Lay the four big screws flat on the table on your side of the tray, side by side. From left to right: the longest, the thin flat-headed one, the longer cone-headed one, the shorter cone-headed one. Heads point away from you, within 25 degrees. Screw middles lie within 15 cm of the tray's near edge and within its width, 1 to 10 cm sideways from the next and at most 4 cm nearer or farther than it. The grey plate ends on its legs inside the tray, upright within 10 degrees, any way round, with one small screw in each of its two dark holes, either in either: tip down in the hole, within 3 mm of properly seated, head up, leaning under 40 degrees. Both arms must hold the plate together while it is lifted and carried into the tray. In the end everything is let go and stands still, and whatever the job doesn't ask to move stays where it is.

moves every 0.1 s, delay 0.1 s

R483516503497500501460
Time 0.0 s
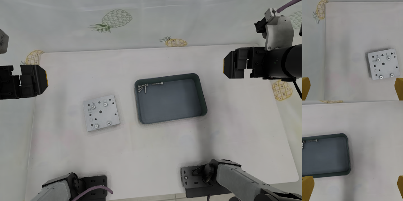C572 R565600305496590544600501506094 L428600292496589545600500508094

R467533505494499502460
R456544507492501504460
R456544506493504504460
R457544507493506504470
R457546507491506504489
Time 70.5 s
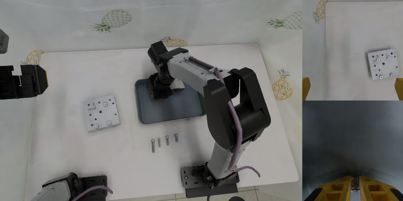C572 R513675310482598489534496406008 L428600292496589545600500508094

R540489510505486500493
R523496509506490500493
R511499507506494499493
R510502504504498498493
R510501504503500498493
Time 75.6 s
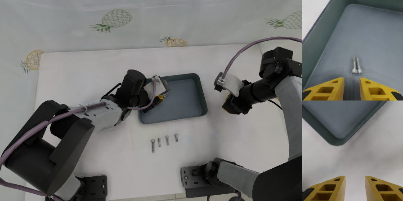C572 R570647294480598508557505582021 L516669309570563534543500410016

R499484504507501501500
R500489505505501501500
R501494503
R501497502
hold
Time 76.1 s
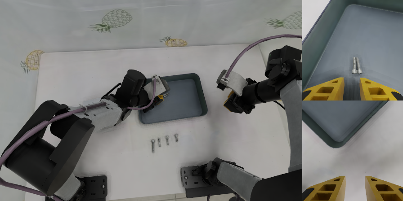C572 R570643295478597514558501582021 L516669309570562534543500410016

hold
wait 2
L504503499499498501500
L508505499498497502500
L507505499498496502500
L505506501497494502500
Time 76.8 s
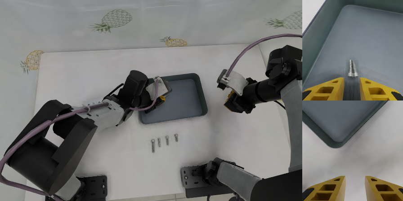C572 R570642295478597514558501582021 L519670308570563533542501409016

L502507501497493502500
L503507501496493503500
L502506502497493502500
L499506503497494502500
L496510502497495502500
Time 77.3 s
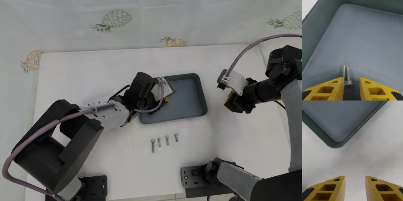C572 R570642295478597514558501582021 L521671308568565534545499411016

L496508502498496502500
L497505502498496502500
L497502502499496501500
L498501502499497501500
L497502502499497501500
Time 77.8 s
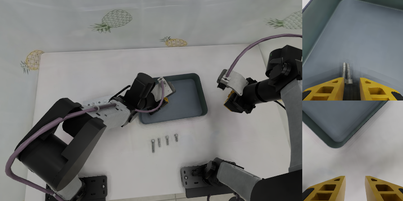C572 R570642295478597514558501582021 L521673308567566534547499412016

L498502502499497501500
L498502501499497501500
L498501501
hold
hold
hold
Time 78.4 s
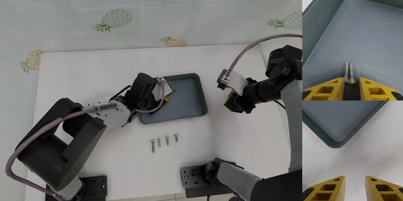C572 R570642295478597514558501582021 L521673309565567536549498413016

L501500500
hold
L504500502500502499500
L507501503499502498500
L507502502499503498500
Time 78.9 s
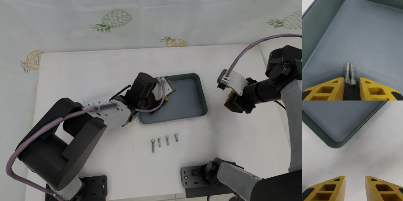C572 R570642295478597514558501582021 L521673309565567536549499413016

L507501500499503498500
L505501498499503498500
L504501498499503499500
L502503496
L500505496498502500500
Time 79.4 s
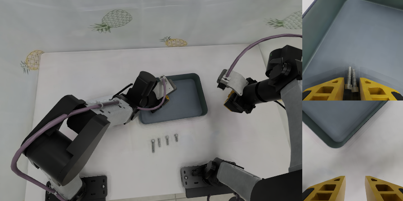C572 R570642295478597514558501582021 L522674310566567535549498413016

L500506495
L500505495
L500505495
L500505495
L500505495
L500505495
L500505495
L500505495
L499505496
L499505496
L498505497
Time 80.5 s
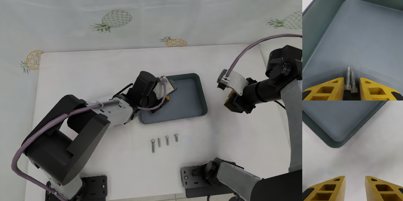C572 R570642295478597514558501582021 L523674310566566534548497412016

L498505497
L498505498
L498505498
L498505498
L498505498
L498504498
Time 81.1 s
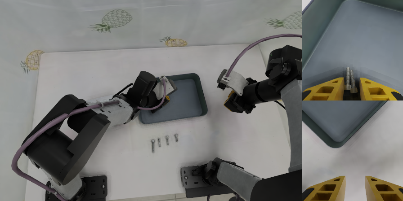C572 R570642295478597514558501582021 L523674310567566534547497412016

L498504498
L498504498
L498504498
L498504498499499501484
L498504498499499501484
L497504498499499501488
L497504499499499501488
L497504498499499501488
L498504499
L497504498
L497504498
L497504499
L497504499
L497504499
L497504499
L497504499
L497504499
L497504499
L497504499
L497504499
L497504499
L497504499
L497504499
L496499498500499501490
L494494497501499500490
L492491496502499500514
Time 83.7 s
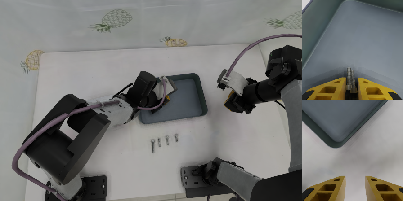C572 R570642295478597514558501582021 L523674310568566533547497412012

L489487495502498500511
L488483495502498499507
L487481497503497499500
L490481502504497499500
L493482506505497499500
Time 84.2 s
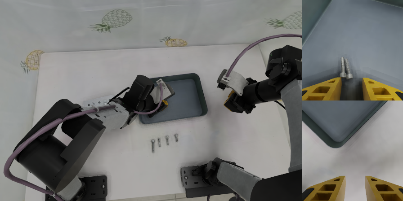C572 R570642295478597514558501582021 L520674304568567531546495411022

L496482509505497499500
L496482509505497499500
L496482509505497499500
L496482509505497499500
L498482510505497498500
L501482510505498498500
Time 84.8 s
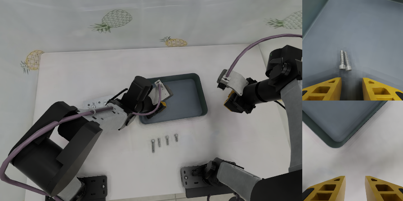C572 R570642295478597514558501582021 L518674304566568532547495412022

L503484508505499497500
L504486506504500497500
L504491505502500498500
L504494504
L504495504
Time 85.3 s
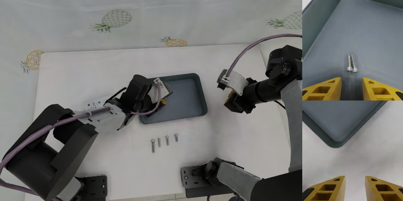C572 R570642295478597514558501582021 L518671306566566535549497413022

L503495503
L503495503
L503495503
L503496503
L502497502
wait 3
L504502500501499499500
L506504501501497499500
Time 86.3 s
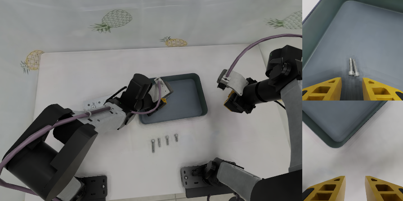C572 R570642295478597514558501582021 L519669307567564537549499413022

L506509500501496501500
L505515498499495502500
L504521495497497503500
L501526494495497505500
L499527494495498505500
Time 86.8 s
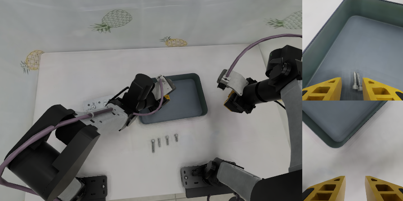C572 R570642295478597514558501582021 L521667309567561542553501415022

L499522494496499504500
L500519494497500504500
L500518494497500504500
L500518494497500503500
L500518494497500503500
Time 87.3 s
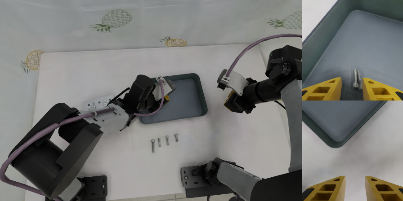C572 R570642295478597514558501582021 L521670309566562542554500416022

L500515494497500503500
L499509496
L499505498
L498504498
L498503498
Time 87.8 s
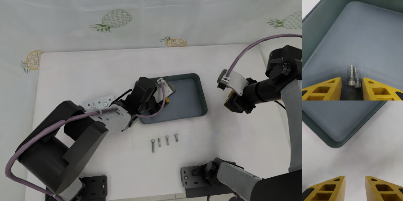C572 R570642295478597514558501582021 L521673308565564541554500416022

L499502498
L499502498
L499502498
L499502499
L499502499
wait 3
L501501500
L503501501500501499500
L506500503500502499500
L507499504
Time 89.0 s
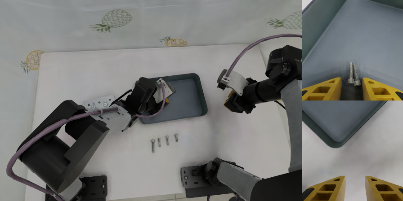C572 R570642295478597514558501582021 L521674308564565541554500416022

L509497506500503498500
L507498504500502498500
L506498502500502498500
L503501500
L501503499499501500500
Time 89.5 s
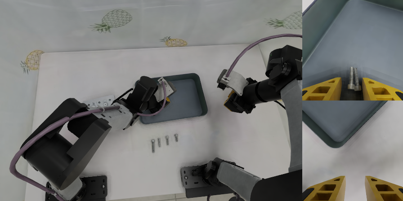C572 R570642295478597514558501582021 L522674309564565540554499416022

L501503498
L501503499
L501503499
L501503499
L501502499
L501503499
L501502499
L501502499
L501502498
L500502498
L500502498
L500502498
L500502498
L500502498499501500478
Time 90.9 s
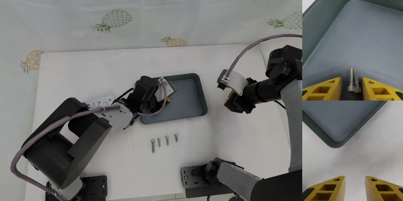C572 R570642295478597514558501582021 L522674309565565540553499415022

L500502498499501500478
L499502498500501500488
L499502498500501500488
L499502498500501500488
L499502499
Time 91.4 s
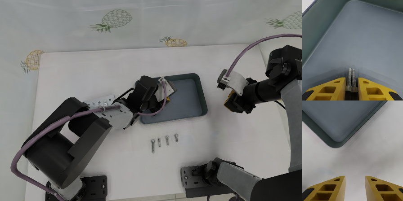C572 R570642295478597514558501582021 L523674309565565540553499415012

L499502499
L499502499
L498502499
L498502499
L498502499
L498502499
L498502499
L499502499
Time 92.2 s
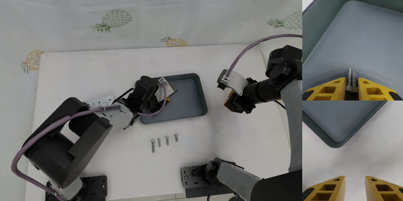C572 R570642295478597514558501582021 L523674309566564539552499415012

L499502498
L499502499
L498502499
L498502499
L499502499
L499502499
L497497498
L496492498501499499490
L494487496502499499514
L493484495502499499510
L492481497503498498507
L491478500504497498500
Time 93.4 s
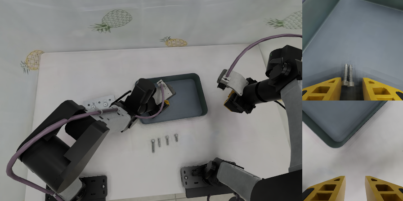C572 R570642295478597514558501582021 L521674306566565538551498414022

L493479504504497498500
L497479509505497498500
L499479512505497497500
L500479512505497497500
L500479512505497497500
L500479512505497497500
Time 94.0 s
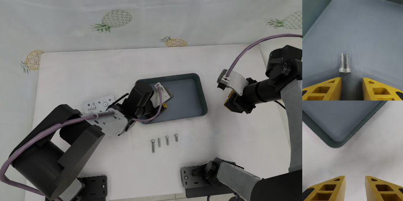C572 R570642295478597514558501582021 L519674303566566537551497414022

L501480512506497497500
L503480511506498497500
L504484509505498497500
L503488507503499498500
L503493505
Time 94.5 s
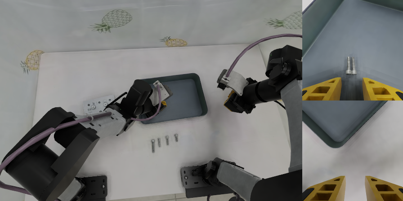C572 R570642295478597514558501582021 L518671305565564540553499415022

L503494504
L503495504
L503495504
L503496503
L502497502
hold
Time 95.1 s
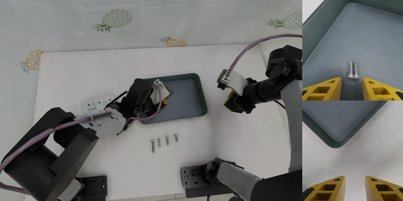C572 R570642295478597514558501582021 L519670306566563541553499415022

hold
hold
hold
hold
L501504500500500501489
L501507500500500501489
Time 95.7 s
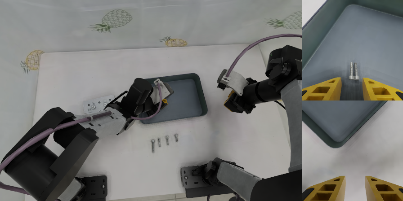C572 R570642295478597514558501582021 L519669306566563541553500415019

L501510500499500502494
L502513499
L502516499498501503500
L501521498497501503500
L500521497496501503500
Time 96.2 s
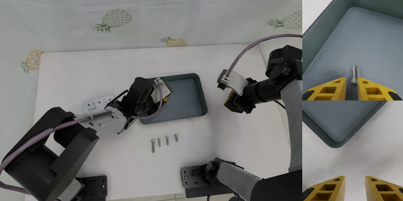C572 R570642295478597514558501582021 L519669307566563542554500416011

L500519496497501503500
L500515496498501503500
L500515496498501503500
L500515496498501503500
L500515496498501502500
L500512496
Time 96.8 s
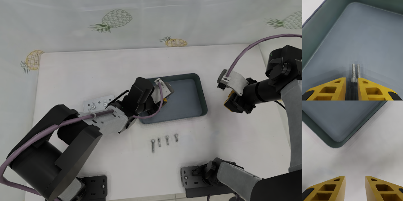C572 R570642295478597514558501582021 L519672307565564541554500416011

L500507497
L500504498
L499503499
L499503498
L499502498
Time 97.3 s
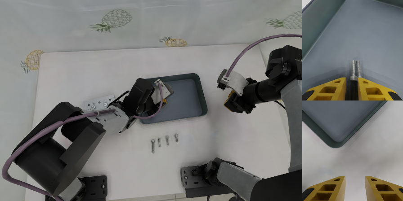C572 R570642295478597514558501582021 L519674307564565541554499416011

L499501498
L499502498
L499502498
L499502498
L499502498
L499502498
L499502498
L499501499
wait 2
L502500501
L505500502499501500500
L507500504499501499500
L509498506499502498500
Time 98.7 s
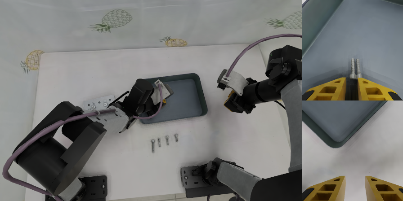C572 R570642295478597514558501582021 L519674307564565540554499416011

L511499506499502498500
L511499505499503498500
L509499504499502498500
L507499502
L504501500
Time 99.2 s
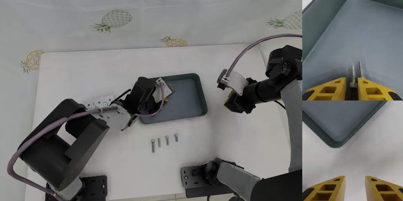C572 R570642295478597514558501582021 L521674308565565540553499415011

L502503499498501500500
L502503498
L502503499
L502503499
L502503499
L502503498
L502503499
L502503499
L502503499
L501503498
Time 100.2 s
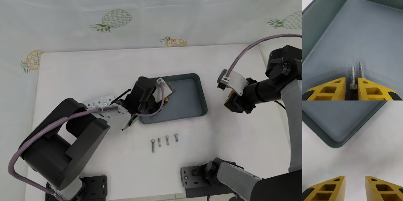C572 R570642295478597514558501582021 L521674308566564540553499415011

L500503498
L500503498
L500503498
L500503498
L499502498499500501489
L499502498499500501489
L499502498499500500495
L499502498500500500495
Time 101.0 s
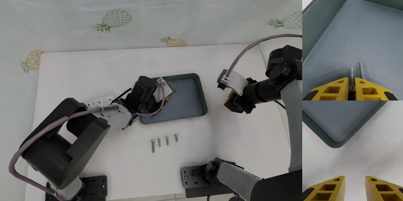C572 R570642295478597514558501582021 L522674308566564539552498415006

L499502498499500500495
L499502498
L499502498
L499502498
L499502498
L499502498
L499502498
L499502498
L499502498
L499502498
L499502498
L499502499
L499502499
L499502499
L499502499
L499502499
L499491500501500500495
L500480502503500499495
L496464502503501501495
L493449503502501503495
L493437509505502503495
L498427519511503501495
L493415527514505503495
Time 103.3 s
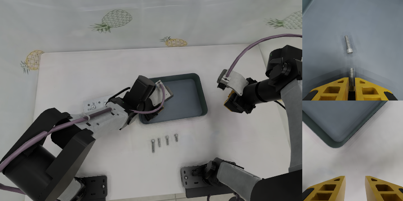C572 R570642295478597514558501582021 L516673300558577525551490414005

L486410527515508506495
L478423527516512511495
L474439526516516515495
L467455523516518519495
L463462524516520522495
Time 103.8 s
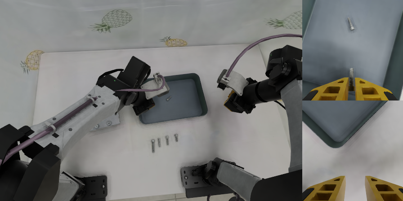C572 R570642295478597514558501582021 L503658297540591509539493408005

L460468524515520524495
L458473526515520525495
L455478525514520527495
L453478524512520528495
L452476524512520528495
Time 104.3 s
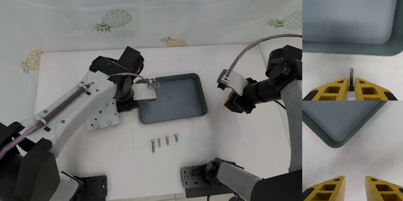C572 R570642295478597514558501582021 L487657295512599500517498402005

L451474524511520528495
L450473523511520529495
L450473523510520530495
L452476523509520530495
L454479523509520530495
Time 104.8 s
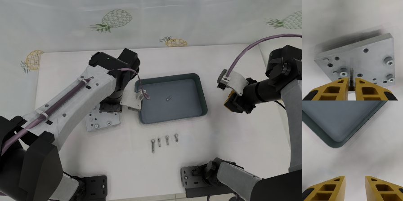C572 R570642295478597514558501582021 L467655293473596497491494401006

L465491522509514522495
L473503518509509514495
L483508517509505507495
L489505517509503504495
L494496518509502503495
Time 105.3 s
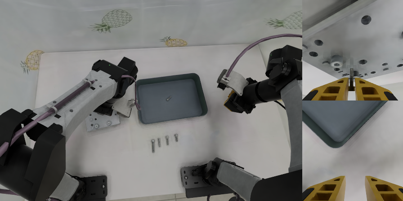C572 R570642295478597514558501582021 L459661294457590501480492402006

L496490518509502502495
L497490517508502502495
L497490516508501501495
L497490516508501501495
L497490516508501501495
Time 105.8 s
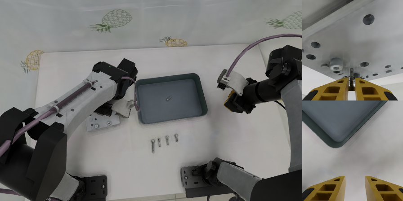C572 R570642295478597514558501582021 L458662295456590503479493402006

L498490514507501501495
L498490510505501500495
L500491507504500500495
L501491506504500499495
L502492506503500499495
